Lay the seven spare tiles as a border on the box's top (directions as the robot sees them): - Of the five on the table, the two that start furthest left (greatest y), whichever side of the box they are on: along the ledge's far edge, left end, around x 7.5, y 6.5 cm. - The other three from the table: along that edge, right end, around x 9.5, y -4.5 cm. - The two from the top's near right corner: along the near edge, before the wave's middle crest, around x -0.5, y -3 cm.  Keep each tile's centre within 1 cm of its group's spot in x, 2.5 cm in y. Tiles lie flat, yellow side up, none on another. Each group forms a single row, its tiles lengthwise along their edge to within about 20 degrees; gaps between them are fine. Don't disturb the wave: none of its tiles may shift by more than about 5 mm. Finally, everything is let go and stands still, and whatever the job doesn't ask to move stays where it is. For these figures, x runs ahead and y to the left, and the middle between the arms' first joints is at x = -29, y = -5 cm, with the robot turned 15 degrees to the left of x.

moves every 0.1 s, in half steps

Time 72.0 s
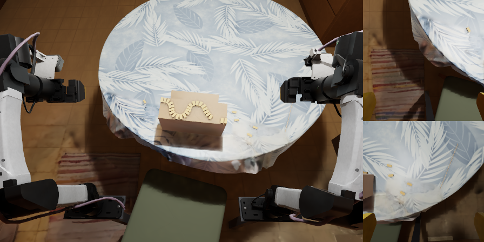C561 R583635346503586550600498497094 L405635350502588547600499499094

L513510519498494496460
L526522541493486490460
L539532558491480486460
L542536564491474486475
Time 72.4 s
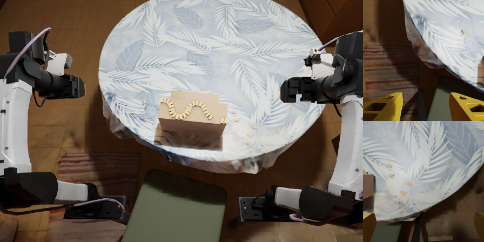C561 R583635346503586550600498497094 L410640356505591542600494502037

L542532562493470488488
L543530558493468490500
L543530558495468490500
L544528560498470492500
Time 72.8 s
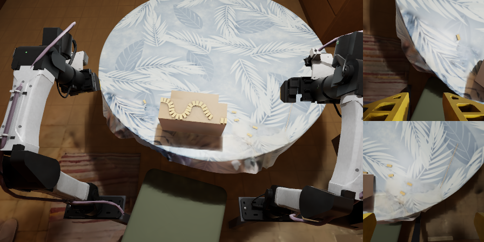C561 R583635346503586550600498497094 L418648364505593536599490513030

L543528558500472494500
L545528557500474496500
L545528557500474496500
L545530557500476496500
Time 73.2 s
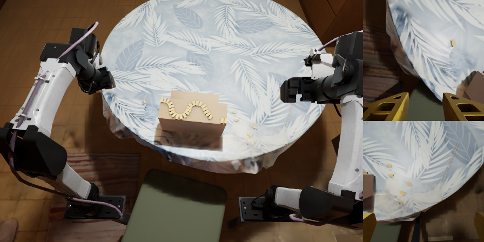C561 R583635346503586550600498497094 L427658372504595531596488525030

L545532557502476498500
L545532555502478498500
L545536551502480500500
L543538552502482500500
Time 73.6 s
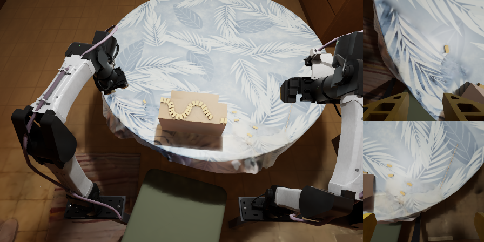C561 R583635346503586550600498497094 L435667379502596527593489534030

L541540550502482500500
L539544550502484502500
L539548548502486502500
L537550546502488502500
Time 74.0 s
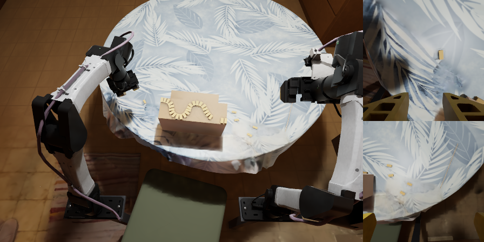C561 R583635346503586550600498497094 L441679384500597522591491540030

L535554544502488504500
L533556542502490504500
L528552538502490504500
L520530533504492504500
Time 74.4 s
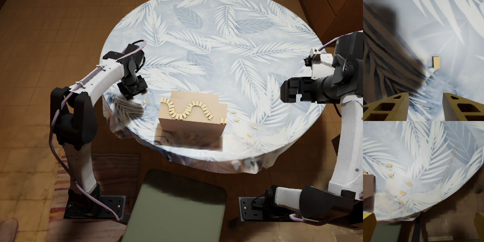C561 R583635346503586550600498497094 L446691387497598518590494544030

L516522531504494504500
L514516533506496502500
L514520531506496502500
L512520527506498502500
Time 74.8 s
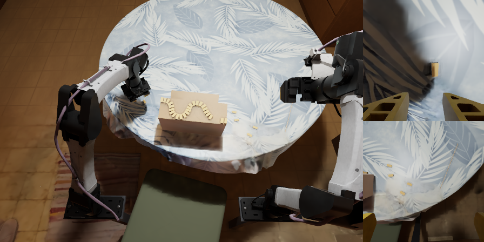C561 R583635346503586550600498497094 L447697389496599516589496546030

L514514525506498502500
L511510521504498504500
L509510521
L509508523506498504500
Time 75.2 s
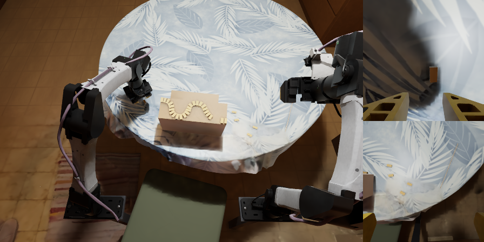C561 R583635346503586550600498497094 L448700389496599515589497546030

L509504523506498502500
L512502525506498502500
L509498523508500502500
L509494521508500502500
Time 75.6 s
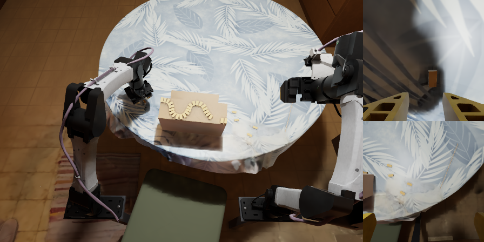C561 R583635346503586550600498497094 L449702390495599514588497547030

L507492520508500502500
L507492518506500502500
L507492518506500502500
L507492518506500502500
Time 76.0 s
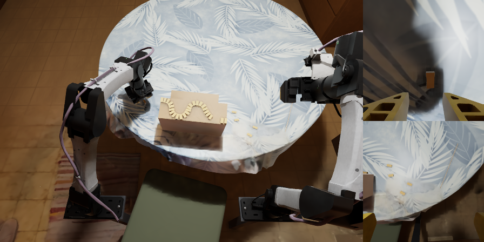C561 R583635346503586550600498497094 L449702390495599515588497547030

L505494514506500502500
L503496510
L500496506
L500498504
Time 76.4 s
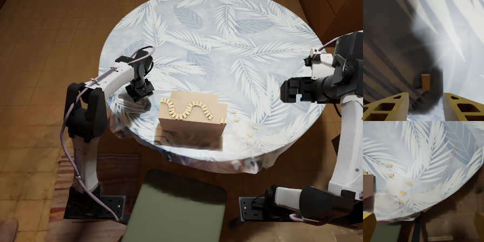C561 R583635346503586550600498497094 L449701392495598517588497547030

hold
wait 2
L502514504496498502500
L504526504492498502500
L502532500490498503500
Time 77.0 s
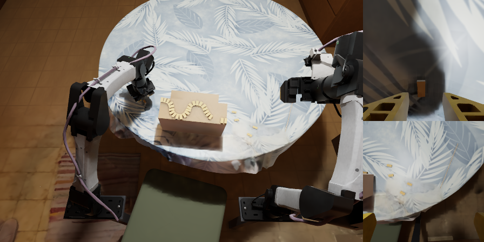C561 R583635346503586550600498497094 L450703394494598516588498547030

L500530492490498503500
L498520492492498502500
L498514492494498502500
L498514492494500502500
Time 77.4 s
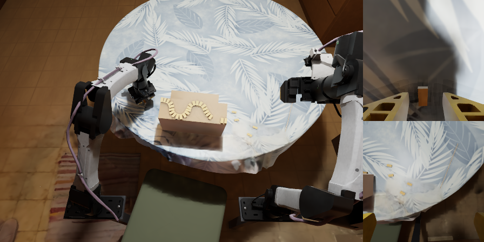C561 R583635346503586550600498497094 L450707393493599513588500548030

L497516490492500502500
L497518490492500502500
L498514492494500502500
L498508492
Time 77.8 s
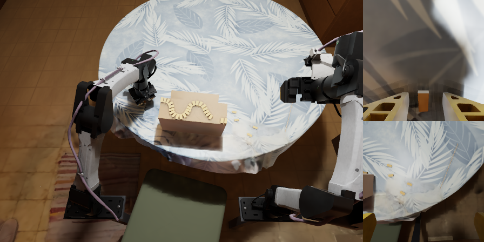C561 R583635346503586550600498497094 L450709393492599511588502548030

L497508490
L497508490
L497508490
L497508490
L498508492
L498508494
L498508494
L498508494
L498508494
L498508494
L498506494
L498506494
L500506494
L498506494
L498506494
L500506496498500500476
L498506496498500500476
L498506496498500500491
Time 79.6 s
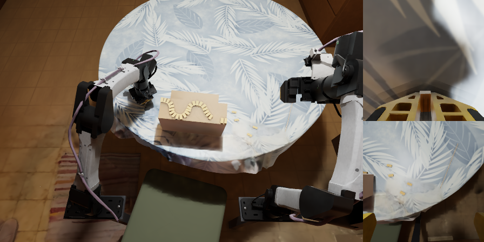C561 R583635346503586550600498497094 L450709393492599511588502548007

L496506496
L496506496
L496506496
L498480500504500498500
L502454506510500495500
L503432510516500493500
L505412512520500493500
L513394513522512493500
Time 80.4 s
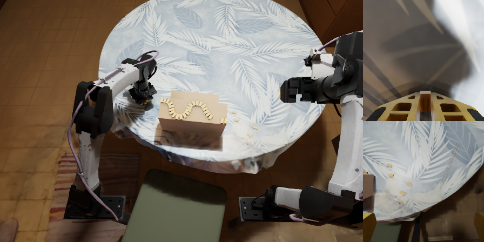C561 R583635346503586550600498497094 L450709392492599511588502548007

L523378519526524492500
L533368522526540492500
L545364521526550492500
L554364525528556492500
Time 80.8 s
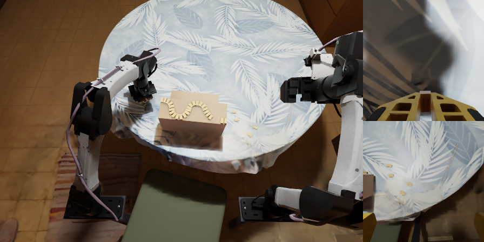C561 R583635346503586550600498497094 L452703390492599511594504533007

L558362525529558490500
L555362521529560490500
L553362517527560490500
L553362515527560490500
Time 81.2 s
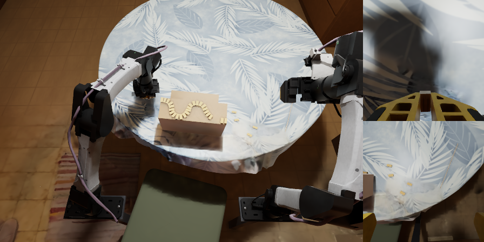C561 R583635346503586550600498497094 L457697390494599513599505510007

L553364513527560490500
L553366509527560490500
L551366507527562490500
L550366505529562490500
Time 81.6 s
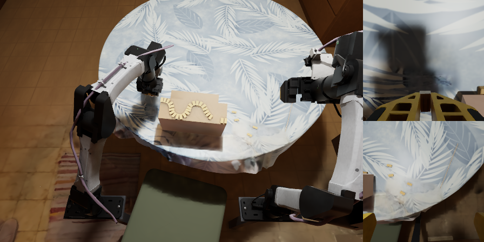C561 R583635346503586550600498497094 L463690389497599514598506479007

L550366503529562490500
L550366499527560490500
L548368497527560490500
L548372497527560488500
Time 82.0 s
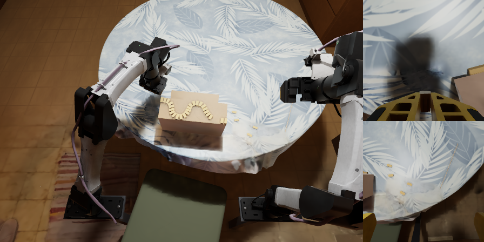C561 R583635346503586550600498497094 L468683388500599516588508453007

L546376493527560490500
L546376491527562488500
L545378489527562488500
L545378487527562488500
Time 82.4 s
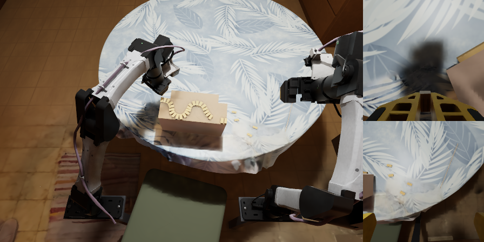C561 R583635346503586550600498497094 L472680386502599516573509433007

L545376485527560488500
L545380483527560488500
L543384483527560488500
L541390482525562488500
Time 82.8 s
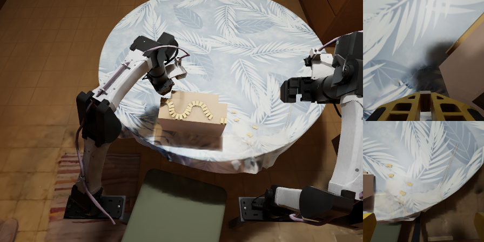C561 R583635346503586550600498497094 L477674382505598517549512414007

L541392480525562488500
L543396479523562489500
L543402477521562489500
L545414481521560489500
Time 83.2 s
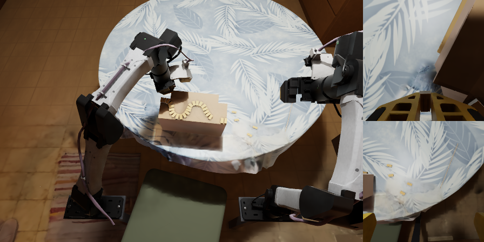C561 R583635346503586550600498497094 L481668379508598517526515405007

L541434482517558491500
L533446486514544491500
L530454492513536489500
L528464496509528489500
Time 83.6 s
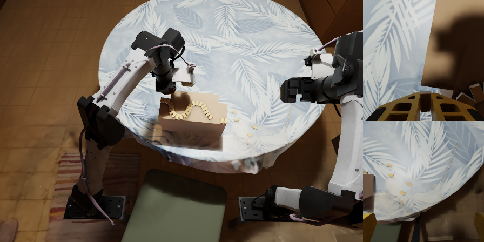C561 R583635346503586550600498497094 L484666377510598517503517402007

L528472494508526492500
L530474494508526492500
L530472492507524490500
L528468494507524490500
